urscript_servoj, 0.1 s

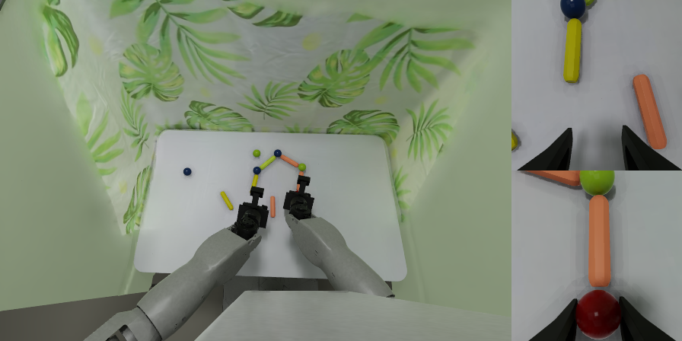R joints 4 -10 33 70 -40 -12 -38, 460 -93 20, 61 -13 -78, -21 -98 -1, 34. L joints -5 26 -46 -87 41 21 -30, 400 72 65, 59 -13 -79, -22 -98 0, 41. Torso joints -50. Base. Head 0 66. Camera 159 63 984, 39 1 -92, 0 -100 -1
servoj([0.0687, -0.1677, 0.5798, 1.2293, -0.6985, -0.2086, -0.6598]) # right
rq_move(160) # right
servoj([-0.0887, 0.4478, -0.8056, -1.5181, 0.7166, 0.3686, -0.5275]) # left
rq_move(140) # left
set_torso([-0.050])
set_base([0.000, 0.000, 0.0000])
set_head([0.0008, 1.1533])

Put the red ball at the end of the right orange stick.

servoj([0.0682, -0.1693, 0.5798, 1.2307, -0.6969, -0.2080, -0.6612]) # right
rq_move(189) # right
rq_move(137) # left
set_base([0.000, 0.000, -0.0001])
set_head([0.0000, 1.1546])
